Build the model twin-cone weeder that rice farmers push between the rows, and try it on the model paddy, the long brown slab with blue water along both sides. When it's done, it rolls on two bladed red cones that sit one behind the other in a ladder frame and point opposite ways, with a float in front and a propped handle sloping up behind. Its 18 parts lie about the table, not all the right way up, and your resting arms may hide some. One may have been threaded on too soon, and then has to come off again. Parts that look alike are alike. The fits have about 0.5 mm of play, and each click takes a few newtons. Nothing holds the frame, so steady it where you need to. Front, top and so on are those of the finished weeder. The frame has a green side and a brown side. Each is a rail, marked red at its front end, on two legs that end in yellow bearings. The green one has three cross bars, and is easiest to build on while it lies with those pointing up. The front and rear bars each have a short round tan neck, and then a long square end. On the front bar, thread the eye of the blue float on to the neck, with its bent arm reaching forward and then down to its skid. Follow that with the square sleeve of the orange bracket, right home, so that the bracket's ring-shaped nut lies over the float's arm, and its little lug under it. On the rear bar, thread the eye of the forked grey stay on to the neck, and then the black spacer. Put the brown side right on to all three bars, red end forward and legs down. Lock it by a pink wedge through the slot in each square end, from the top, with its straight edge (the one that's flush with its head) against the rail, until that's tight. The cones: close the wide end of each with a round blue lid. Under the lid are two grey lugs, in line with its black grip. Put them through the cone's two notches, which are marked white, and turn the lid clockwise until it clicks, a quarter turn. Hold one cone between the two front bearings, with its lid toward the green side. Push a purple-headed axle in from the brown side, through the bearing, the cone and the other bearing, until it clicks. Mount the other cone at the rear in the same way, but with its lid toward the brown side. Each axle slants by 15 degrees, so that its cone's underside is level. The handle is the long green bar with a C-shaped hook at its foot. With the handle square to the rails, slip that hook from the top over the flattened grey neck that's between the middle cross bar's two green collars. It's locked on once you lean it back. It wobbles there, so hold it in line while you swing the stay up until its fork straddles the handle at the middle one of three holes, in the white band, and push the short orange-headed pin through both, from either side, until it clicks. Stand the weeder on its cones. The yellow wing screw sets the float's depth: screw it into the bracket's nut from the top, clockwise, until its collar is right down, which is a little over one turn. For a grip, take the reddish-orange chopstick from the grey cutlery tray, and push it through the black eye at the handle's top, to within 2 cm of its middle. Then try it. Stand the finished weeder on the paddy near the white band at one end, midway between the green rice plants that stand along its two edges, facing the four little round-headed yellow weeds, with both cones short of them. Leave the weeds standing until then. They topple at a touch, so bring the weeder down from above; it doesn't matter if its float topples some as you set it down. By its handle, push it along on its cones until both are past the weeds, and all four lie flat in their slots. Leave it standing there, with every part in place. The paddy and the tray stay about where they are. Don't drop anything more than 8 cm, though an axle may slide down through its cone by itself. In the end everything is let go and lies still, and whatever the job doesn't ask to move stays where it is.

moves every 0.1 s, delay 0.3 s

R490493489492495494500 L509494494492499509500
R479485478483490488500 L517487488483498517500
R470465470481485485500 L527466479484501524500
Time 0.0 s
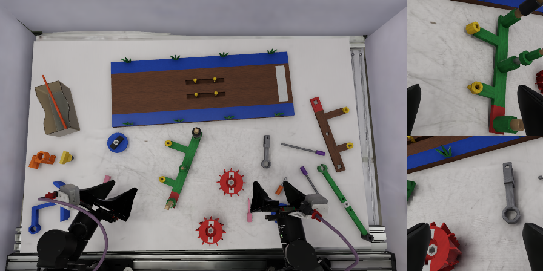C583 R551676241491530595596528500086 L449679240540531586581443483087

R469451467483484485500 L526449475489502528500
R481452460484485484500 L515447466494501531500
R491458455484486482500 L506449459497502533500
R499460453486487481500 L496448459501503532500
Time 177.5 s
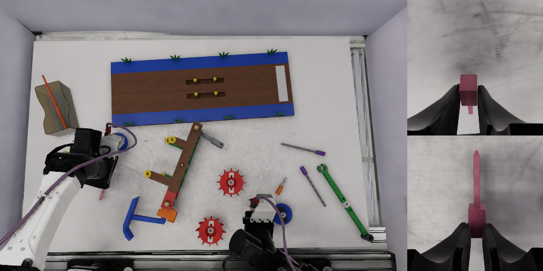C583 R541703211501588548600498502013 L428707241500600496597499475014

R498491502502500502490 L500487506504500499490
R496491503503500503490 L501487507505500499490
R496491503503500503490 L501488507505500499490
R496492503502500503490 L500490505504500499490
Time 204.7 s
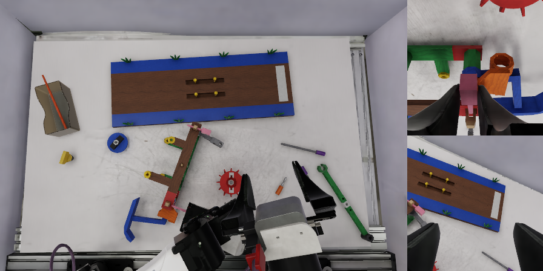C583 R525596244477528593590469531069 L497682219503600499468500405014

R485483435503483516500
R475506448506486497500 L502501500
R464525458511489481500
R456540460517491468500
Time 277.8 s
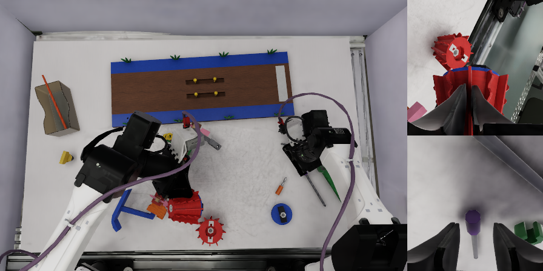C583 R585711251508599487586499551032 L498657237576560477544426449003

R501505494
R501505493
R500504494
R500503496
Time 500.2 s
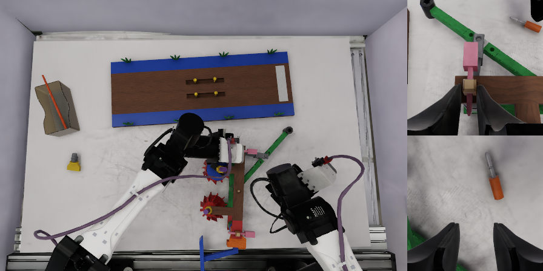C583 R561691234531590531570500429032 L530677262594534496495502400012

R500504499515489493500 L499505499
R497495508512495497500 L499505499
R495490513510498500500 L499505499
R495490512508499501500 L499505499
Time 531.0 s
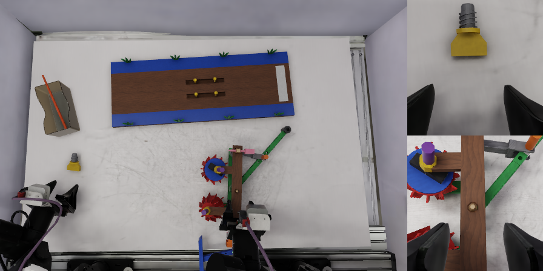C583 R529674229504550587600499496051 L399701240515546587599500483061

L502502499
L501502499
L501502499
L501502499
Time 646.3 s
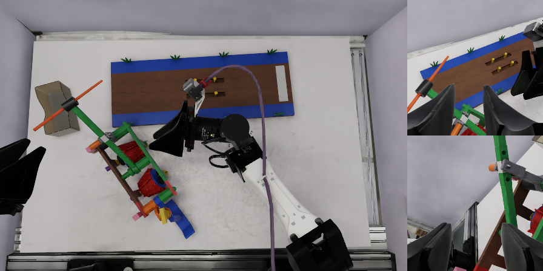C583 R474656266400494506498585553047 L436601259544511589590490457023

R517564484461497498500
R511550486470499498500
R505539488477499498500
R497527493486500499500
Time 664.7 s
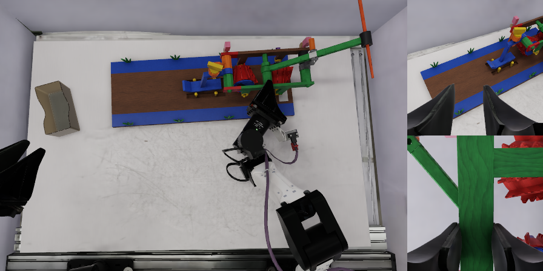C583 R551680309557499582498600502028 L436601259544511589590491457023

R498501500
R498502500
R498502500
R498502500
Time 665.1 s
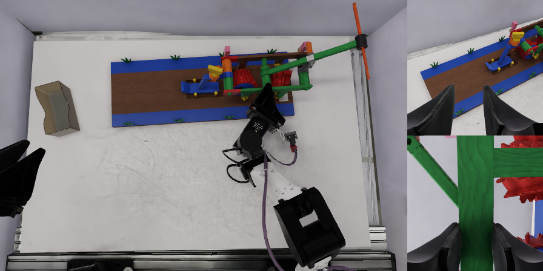C583 R552684308557501582499600500028 L436601259544511589590491457023

R498501500
R498501500
R499501500
R499502500
R499502500
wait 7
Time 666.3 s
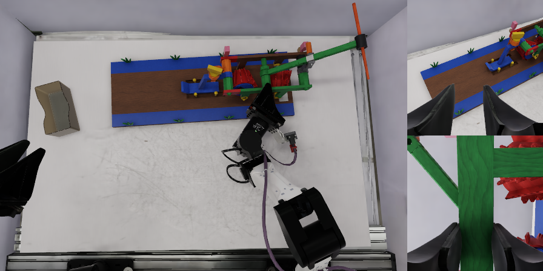C583 R551684308557501582499600500028 L436601259544511589590491457023

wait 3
R500501500
hold
R500500500499500499514
hold
R500500500500500499509
R501498500
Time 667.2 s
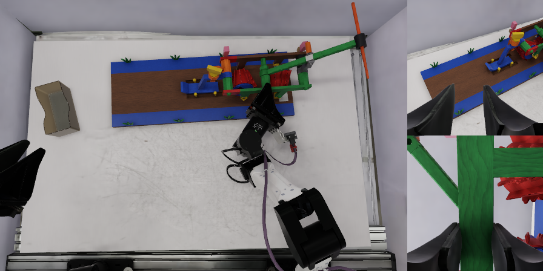C583 R551683308557501582499600499028 L436601259544511589590491457023

R501496500502501500504
R501496500501501500506
R500496497502501500509
R499495494502501500505
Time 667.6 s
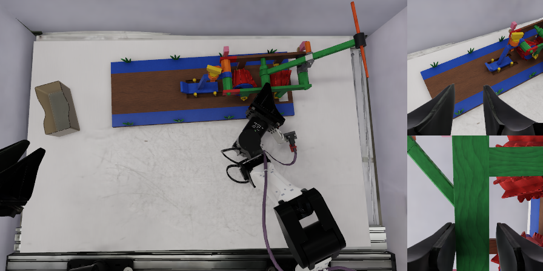C583 R551684308557502582500600498038 L436601259544511589590491457023

R496495488
R493497483501502500500
R490497479
R488495479501501501500
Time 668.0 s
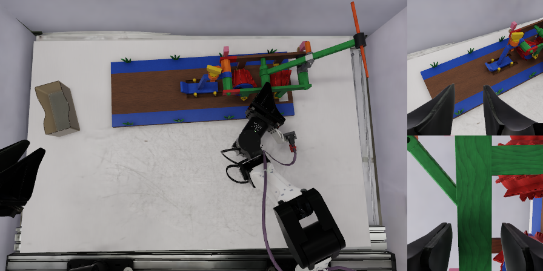C583 R550684308556501583500600499047 L436601259544511589590491457023

R489491478499499496500
R491489478496497491500
R494482477494492483500
R494476477492488477500
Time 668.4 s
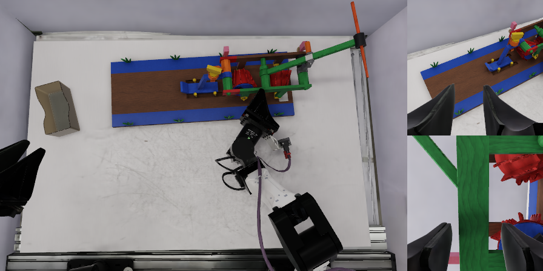C583 R545684302555501583501600498047 L436601259544511589590491457023

R498473477493486474500
R500471479494485472500
R504475486496486474500
R508479492497487476500
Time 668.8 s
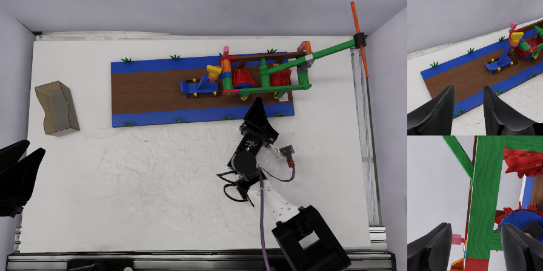C583 R545679294549498587518598492047 L436601259544511589590491457023

R516481504500490480500
R524482512502492484500
R531482521504494487500
R535482525505495488500
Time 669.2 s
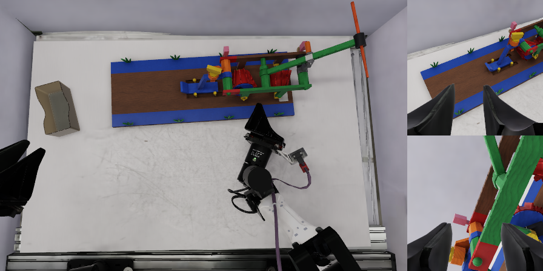C583 R546671290537491593540591493047 L436601259544511589590491457023

R538478526507495489500
R539473527509496489500
R540475525508496489500
R541479523507496488500
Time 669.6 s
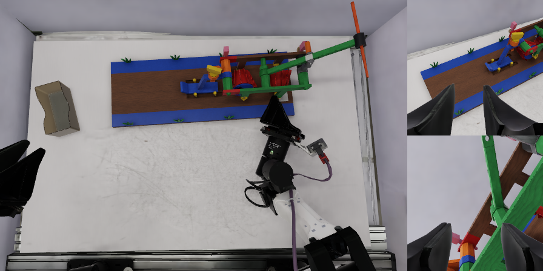C583 R557667296534486593549587495047 L436601259544511589590491457023

R541486520506497488500
R541490518505498489500
R531496517503498491500
R523500517502498493500
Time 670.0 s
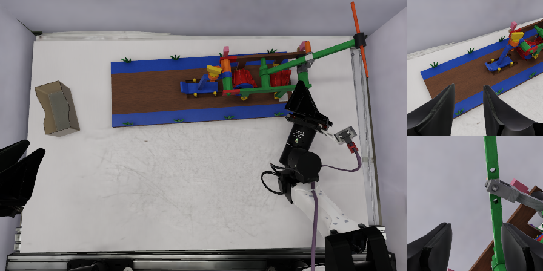C583 R573657303533475591557582502047 L436601259544511589590491457023

R513501518501498495500
R507503519501498497500
R505507515
R504511511
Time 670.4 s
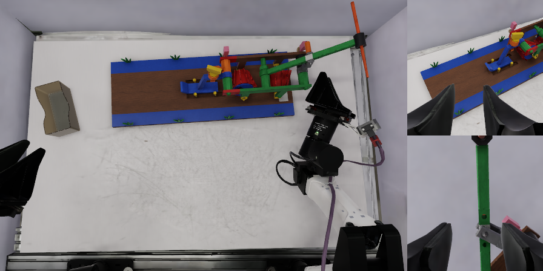C583 R582654307532469589562578505047 L436601259544511589590491457023

R505514508497499499500
R505513507497500499500
R505513507
R505512506
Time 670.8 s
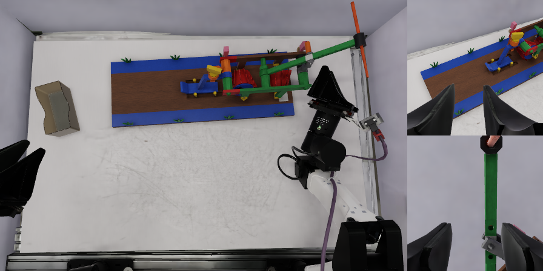C583 R582652309531467589563578507047 L436601259544511589590491457023

R502509504
R500504501
R499498500
R499497500
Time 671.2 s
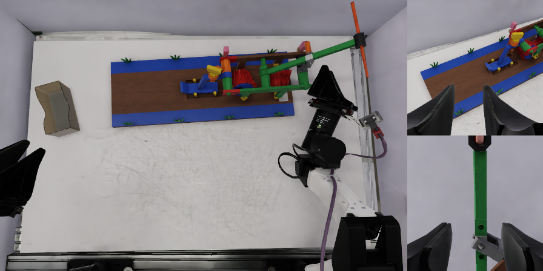C583 R583656311531469590563577505047 L436601259544511589590491457023

R500497500
R500498499
hold
hold
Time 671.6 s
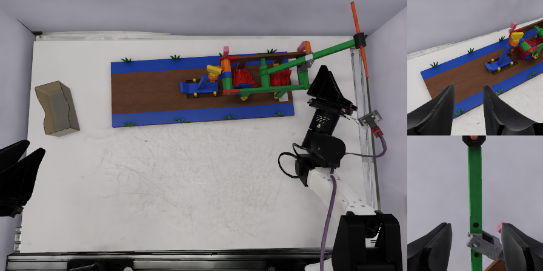C583 R583656311531469590563577505047 L436601259544511589590491457023

R497501509499499500500
R495504518497498499500
R495504518496498499500
R497508519495498499500
R500509517495499500500
R500507515496499500500
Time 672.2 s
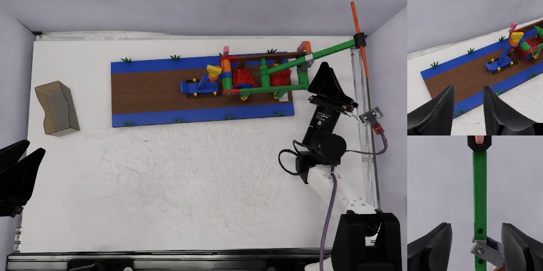C583 R583654315530468590564577506047 L436601259544511589590491457023

R502506514497500500500
R503505512497500500500
R504504512
R504504510
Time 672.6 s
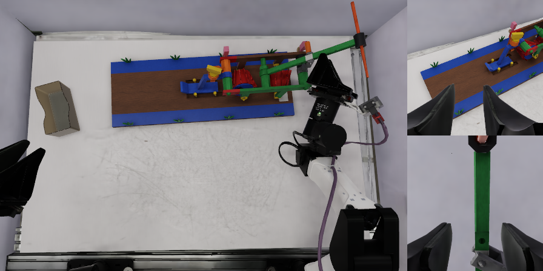C583 R582654318529470591564577505047 L436601259544511589590491457023

R506502511
R506500512499500500500
R505500510
R504503506
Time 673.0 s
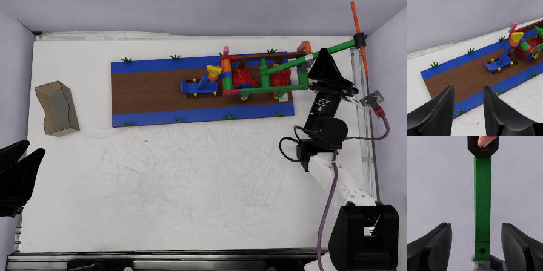C583 R583653321529470591564577505047 L436601259544511589590491457023

R502507503
R501507502
R501506502
R501506502
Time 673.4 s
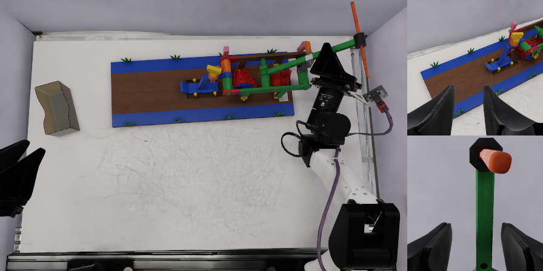C583 R584652324529469591564576505047 L436601259544511589590491457023

R501505502
R502503501
hold
hold
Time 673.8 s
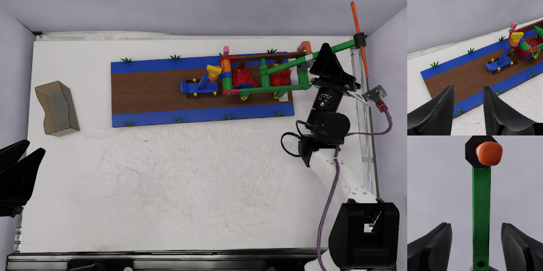C583 R584654324529471591564576504047 L436601259544511589590491457023

R500498500
R499498500
R499498500
hold
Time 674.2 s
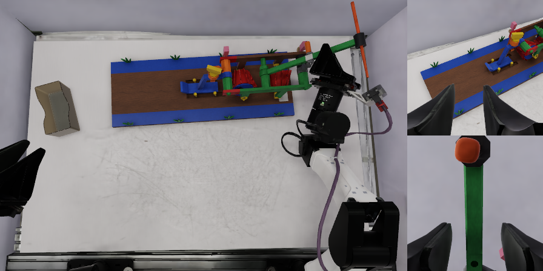C583 R584654324529471591564576504047 L436601259544511589590491457023

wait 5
R497499500500500501460
R495499501500500501460
R495499501500500500463
R497500501500500500487
R499500500500500500487
R499500500500500500487
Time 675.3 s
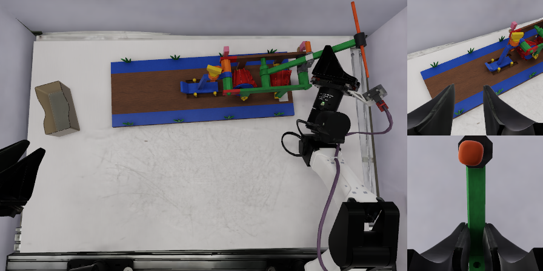C583 R584654325529471591564577504014 L436601259544511589590490457023

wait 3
R493500499500501500490
R487500498500502500490
R478500498
R471500497
R468501497
R469500497
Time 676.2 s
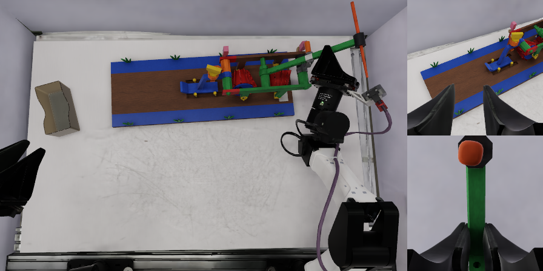C583 R583654324530471591564577503014 L436601259544511589590490457023

R472501496
R474500496500503500490
R472501497
R472500497
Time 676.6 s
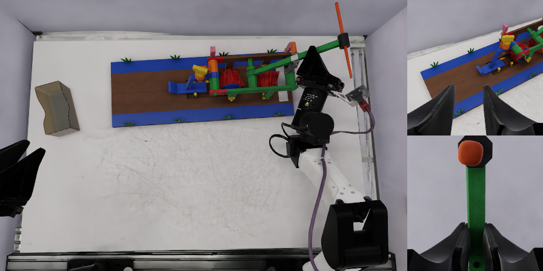C583 R573654324529471591564577504014 L436601259544511589590490457023

R471501498
R471501498
R471501498
R470501498
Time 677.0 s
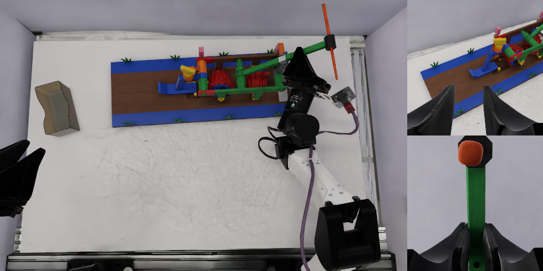C583 R564654323530472591564577503014 L436601259544511589590490457023

R479500498
R481501498
R484501498
R482501498
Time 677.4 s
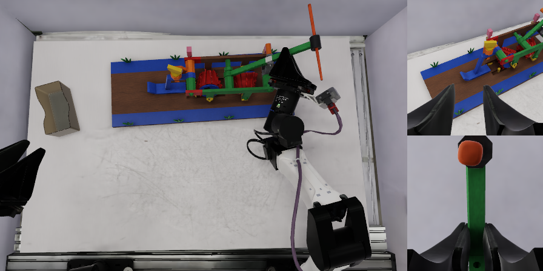C583 R556654323530472591564577503014 L436601259544511589590490457023

R483501498
R484501498
R487502498
R489501499500500500490
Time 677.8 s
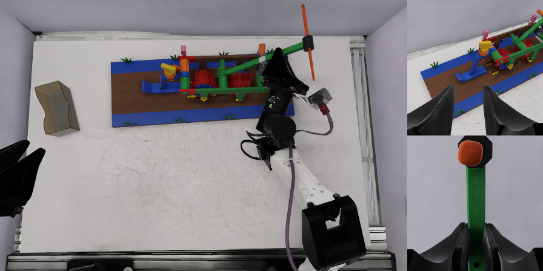C583 R552653322531471591564577502014 L436601259544511589590490457023

R489500499
R488500499
R487500498
R488500498
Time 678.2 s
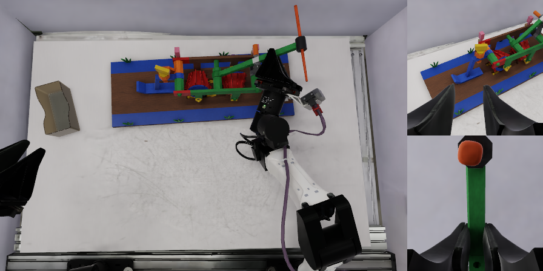C583 R549654322531472591564577502014 L436601259544511589590490457023

R491501498
R493501499
R495501499
R495501499
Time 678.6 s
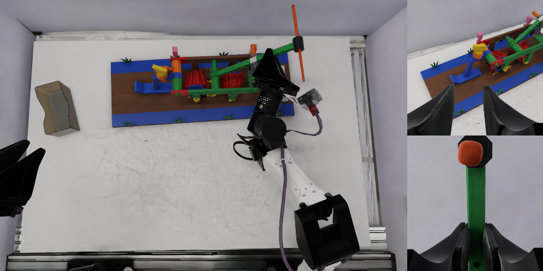C583 R547654322531471591564577502014 L436601259544511589590490457023

R495501499
R496501499
hold
hold
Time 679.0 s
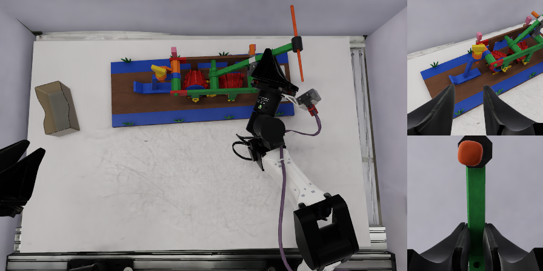C583 R547654322531471591564577502014 L436601259544511589590490457023

R503500500
R503500500
R503500500
R503500500
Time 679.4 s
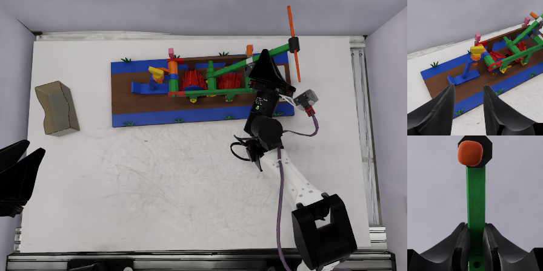C583 R545654322531471591564577503014 L436601259544511589590490457023

R503500500
R502500500
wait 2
R494501500
R486501499
R479501499
R473501499
R468501499
R465502499
R465502499
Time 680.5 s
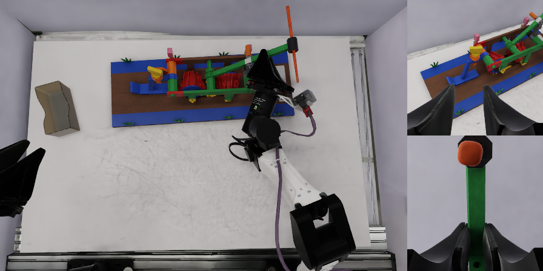C583 R544654321531471590564577502014 L436601259544511589590490457023

R467502499
R468502499
R469502499
R468503499
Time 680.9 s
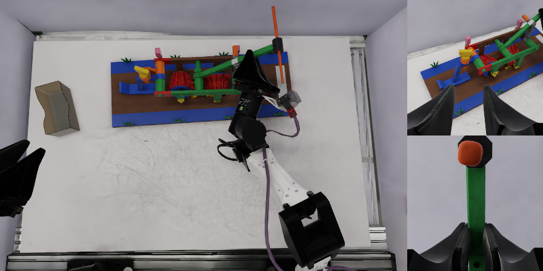C583 R533653321531471590564577503014 L436601259544511589590490457023

R468502499
R468503499
R468503499
R469502499
